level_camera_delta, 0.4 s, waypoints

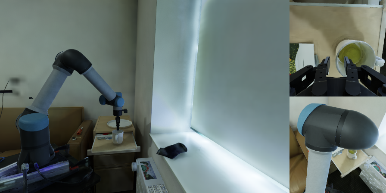R -221 426 1190, 2 100 -7, 21 -8 -97, 31. Camera 523, 0 13 99, 100 -2 0

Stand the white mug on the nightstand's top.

R499515500499500500500
